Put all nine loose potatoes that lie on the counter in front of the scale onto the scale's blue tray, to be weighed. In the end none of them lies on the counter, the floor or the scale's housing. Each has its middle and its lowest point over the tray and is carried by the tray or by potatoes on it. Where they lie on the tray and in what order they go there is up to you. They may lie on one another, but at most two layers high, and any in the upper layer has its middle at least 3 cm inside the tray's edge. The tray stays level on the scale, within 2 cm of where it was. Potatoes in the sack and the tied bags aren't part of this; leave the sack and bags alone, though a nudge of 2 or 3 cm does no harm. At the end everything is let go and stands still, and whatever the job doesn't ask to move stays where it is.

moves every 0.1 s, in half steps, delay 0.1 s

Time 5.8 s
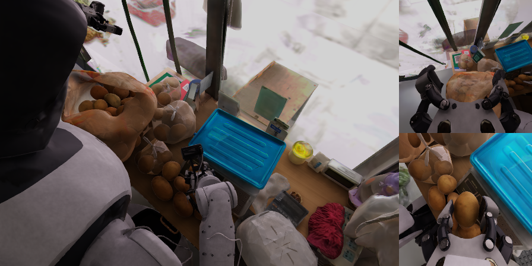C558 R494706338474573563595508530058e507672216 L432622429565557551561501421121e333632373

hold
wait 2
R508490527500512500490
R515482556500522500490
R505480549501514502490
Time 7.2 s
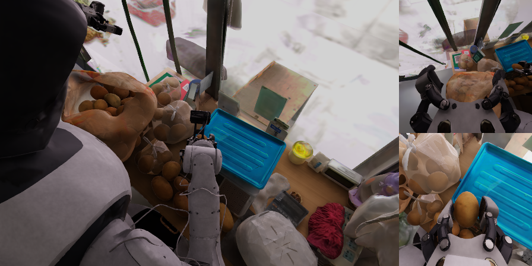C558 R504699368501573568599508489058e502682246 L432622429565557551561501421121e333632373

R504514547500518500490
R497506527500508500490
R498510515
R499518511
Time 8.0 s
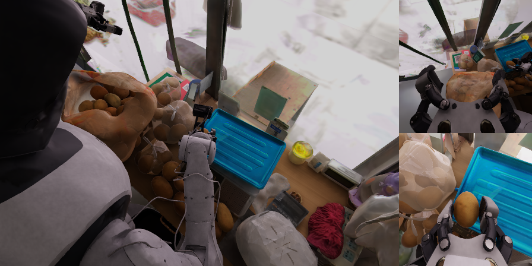C558 R505705375507573568598508481058e500683253 L432622429565557551561501421121e333632373

R498514507e508496501
R500514506
R501510504
R500504503500500500516
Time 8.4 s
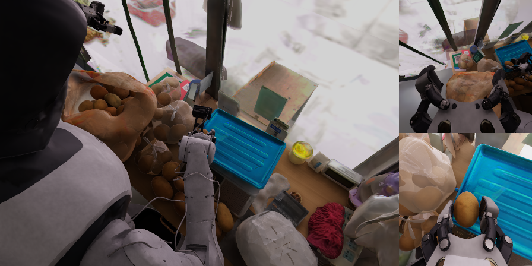C558 R505708376507573568598508481058e501683253 L432622429565557551561501421121e333632373

R498502501500500500516
R498500501502500499514
hold
hold
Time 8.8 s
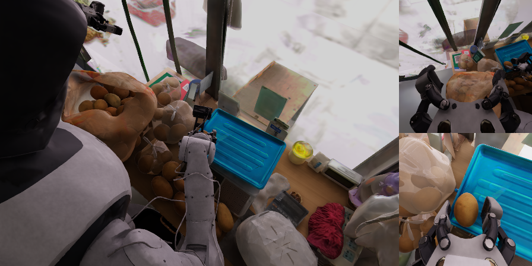C558 R505708377507573568598508481073e501683253 L432622429565557551561501421121e333632373

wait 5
R499472490
R498446480
R491450465493488495500
R485468452486474491500
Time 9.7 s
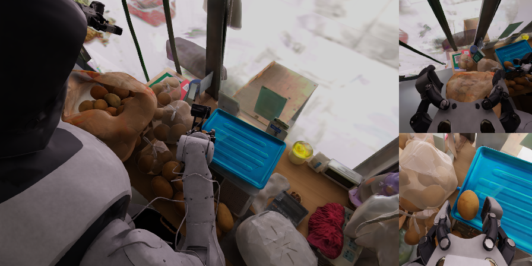C558 R503701372505575566599506485073e503682252 L432622429565557551561501421121e333632373

R478496442484468488493
R474516440484470488493e549476468
R479520458488480492495e544478477
R483520459486480491500
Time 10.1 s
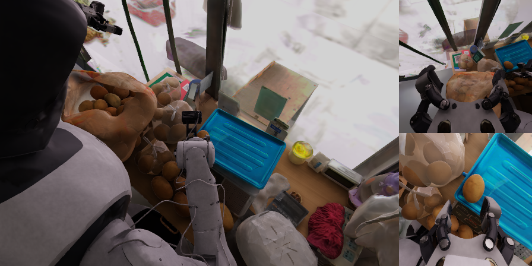C558 R497703361499581559600499504067e510678247 L432622429565557551561501421121e333632373

R475524450485474489500
R481520461488480492500
R479522458488480492500e535474485
R473528449485474489500e542468484
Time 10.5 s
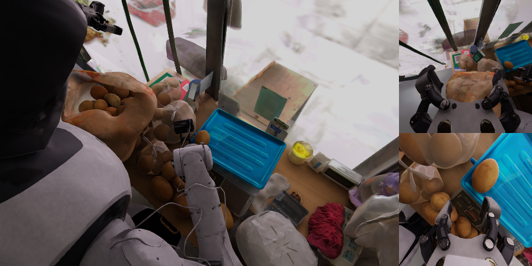C558 R493707354495586552598494518067e514676244 L432622429565557551561501421121e333632373

R484522461488480489500
R483522459488480492500
R476528449485472489500
R480522459488480492500e531474496
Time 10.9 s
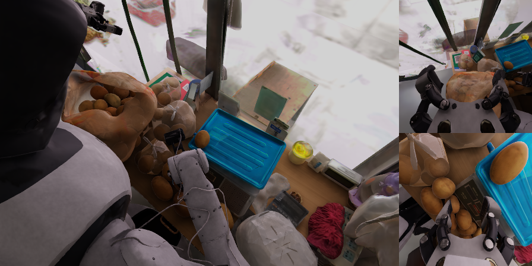C558 R488713344494590543593490535067e519672242 L432622429565557551561501421121e333632373

R482522465489482494500e534472502
R488522465489480491500
R484524464488480492500
R490514477492488494500
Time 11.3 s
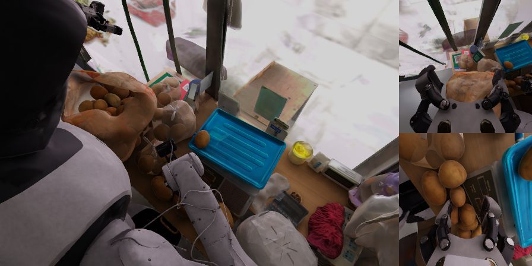C558 R483718336493594534587489548067e524668241 L432622429565557551561501421121e333632373

R494514484493490495500e522478510
R494516487495490497500e528474513
R499514487495490494500
R501512489496492495500
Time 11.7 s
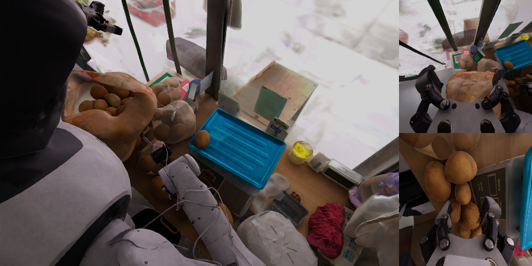C558 R481721332493596529582489556067e527665243 L432622429565557551561501421121e333632373

R499512490496494495500
R499512493497494497500e516482512
R498510491496494498500e520478514
R503508492496494495500
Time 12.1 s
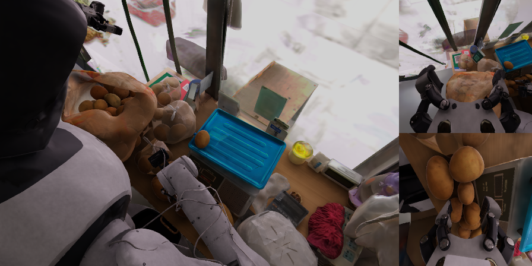C558 R479723330493596526579489560067e528664244 L432622429565557551561501421121e333632373

R503506495
R503504497
Re508490506
Re509490508
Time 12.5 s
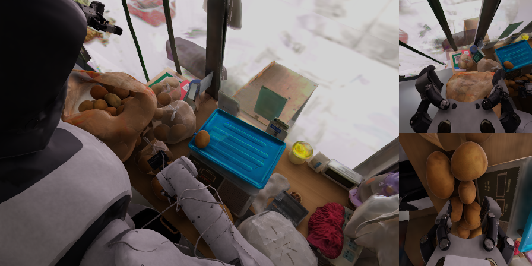C558 R479725329494597525578489562067e529662245 L432622429565557551561501421121e333632373

R504500502
hold
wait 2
R501528504
R501556510
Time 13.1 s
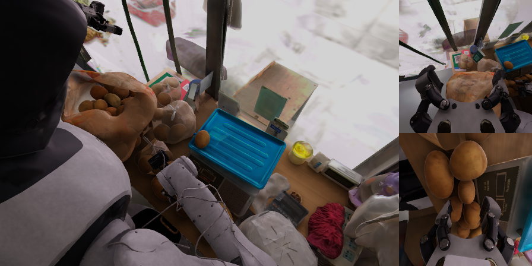C558 R480725330494597525578489561067e530662245 L432622429565557551561501421121e333632373

R500562506
R497554505
R497540505e498502513
R497532503e501500513
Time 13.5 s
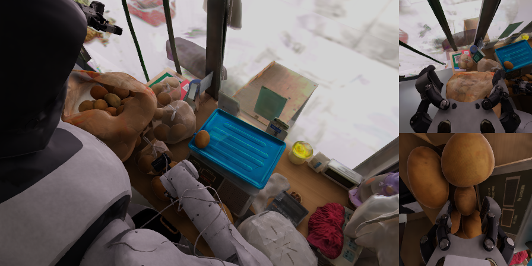C558 R480737331494597525578489561067e528663246 L432622429565557551561501421121e333632373

R500514503500498500460
R500504503500500500460
R498500501500500500460
R498500501500500500460
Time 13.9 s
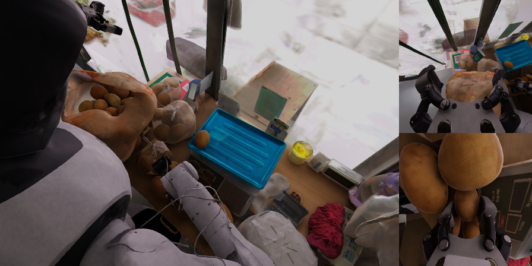C558 R480739331494597525578489562051e528663247 L432622429565557551561501421121e333632373

R498500501500500500460
R498498501500500500460
R497480497
R498464494
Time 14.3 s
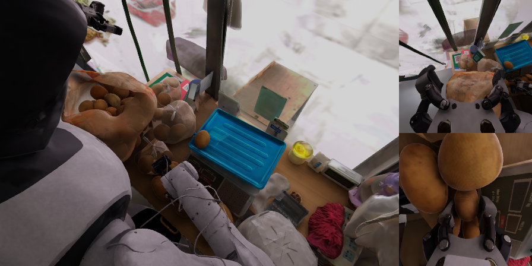C558 R480738331494597524578489562051e529663247 L432622429565557551561501421121e333632373

R499436496500504500490
R503418495502510499490
R512408505504512499490
R521408511503514500490e527462516
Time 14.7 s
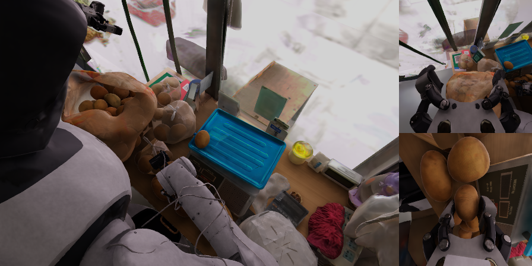C558 R480724329495597523581490557051e531660248 L432622429565557551561501421121e333632373

R534424526503514500490e531456523
R543442534503510497490
R531470520502506496490
R515486511
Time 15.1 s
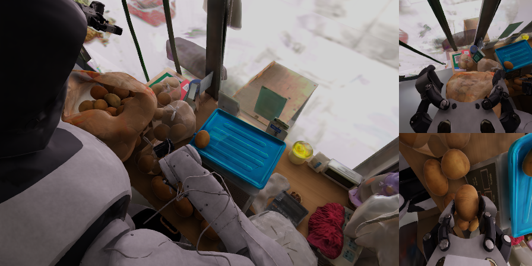C558 R486713334497597525585489551051e535655251 L432622429565557551561501421121e333632373

hold
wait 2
R523486517500506500490
R545474535501512502490
R540478534503510500490
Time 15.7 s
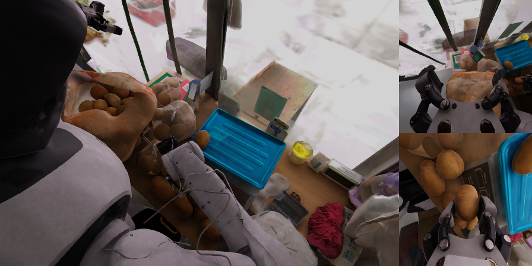C558 R490710337498597525587490548051e536652253 L432622429565557551561501421121e333632373

R539478532502508499490e520460520
R543476537500510500490e524452527
R561470548500512497490
R539482529500508500490
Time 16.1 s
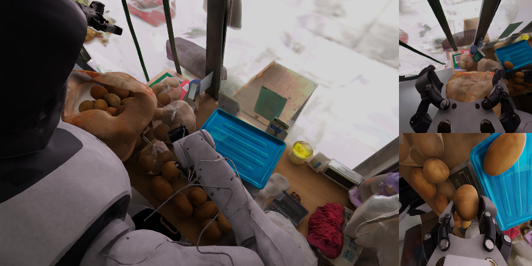C558 R499706344500597525590489541051e539646256 L432622429565557551561501421121e333632373

R535482531500508500490
R543478537500510500490e513460523
R558470548502514499490e515450526
R541480531500508497490
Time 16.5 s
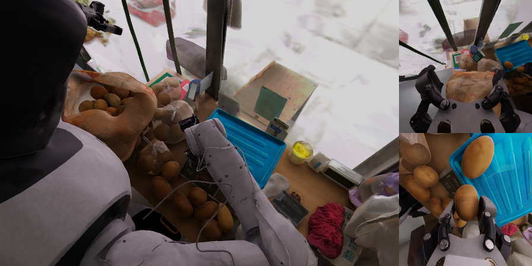C558 R508702351501597525593490535051e540642260 L432622429565557551561501421121e333632373

R534498529502508499490
R532510530500510500490
R538510531500510500490e504476520
R519504518e506468513
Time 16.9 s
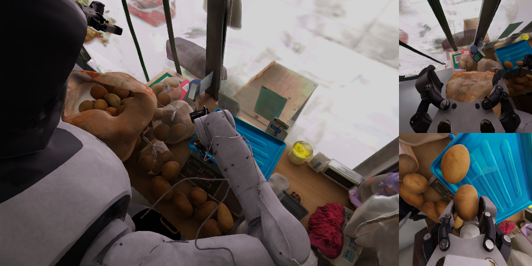C558 R514702356503597525595489530051e541639263 L432622429565557551561501421121e333632373

R511514506
R503524503
R501528502
R498524501
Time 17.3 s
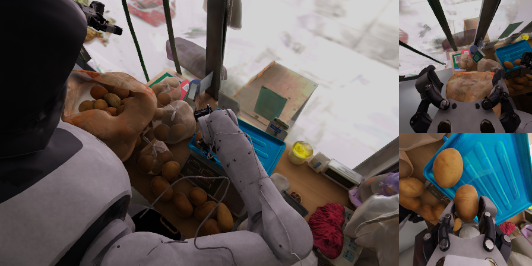C558 R516705358504597525595489528051e541636265 L432622429565557551561501421121e333632373

R498518501e502486506
R498518501e504482507
R504514502
R503514503
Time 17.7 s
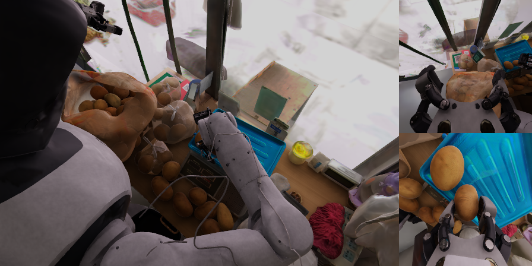C558 R516708358504597525595489528050e541635265 L432622429565557551561501421121e333632373

R500512503
R497510500500500500516
R499508498500500500516
R499506498498500501514
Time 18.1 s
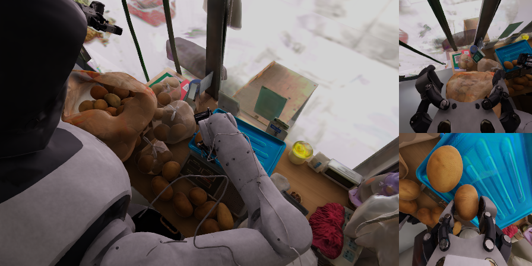C558 R517709359504597526595489528062e541635266 L432622429565557551561501421121e333632373

R499506498e501490504
R497506497e503490503
hold
hold
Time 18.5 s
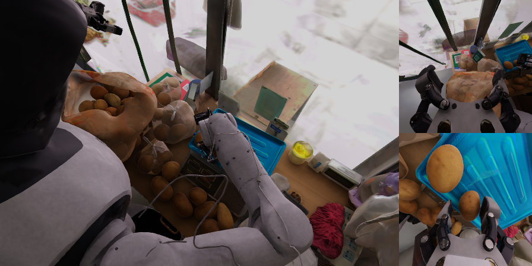C558 R516710359504597525595489528065e541634266 L432622429565557551561501421121e333632373

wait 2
R496474495
R496444493
R471452485497506503500
R447474480494512505500
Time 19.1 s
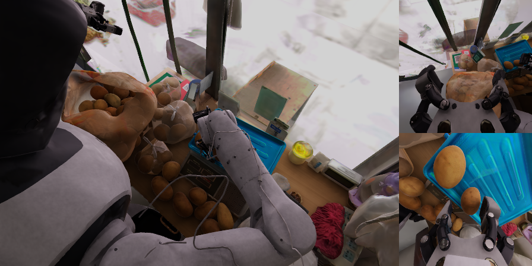C558 R515704357503597524596490527065e542632266 L432622429565557551561501421121e333632373

R445492479494508505500
R446508481495506507540e498490515
R440524478492508507540e494492521
R435530475491508505531
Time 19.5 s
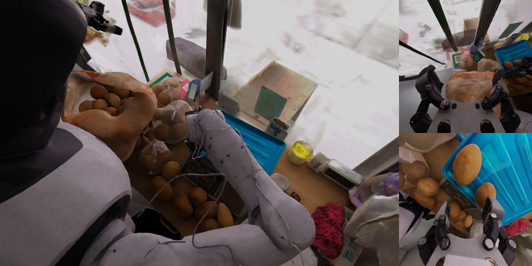C558 R504704353501598519598495520086e541631268 L432622429565557551561501421121e333632373

R454520484495504504512
R454524482494504505500
R446530478492508507500e490504525
R431536473491508508500e487506530
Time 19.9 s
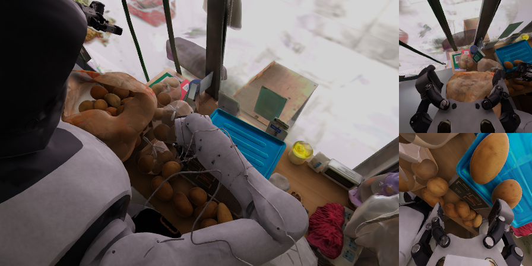C558 R492710348497599515599501513107e539633272 L432622429565557551561501421121e333632373

R457524482494504502500
R456524483493504504500
R449530481492508507500
R443534478492506507500
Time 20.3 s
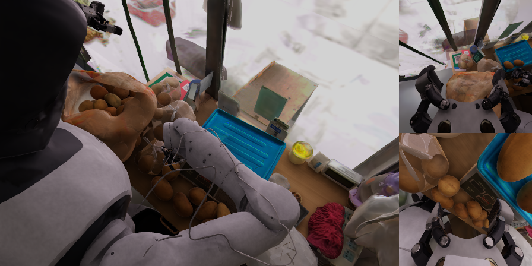C558 R483715345495599510600504508107e537635276 L432622429565557551561501421121e333632373

R454528482494506505500
R474516488
R482516492497502503500e494500511
R482518492497504503500e494500511
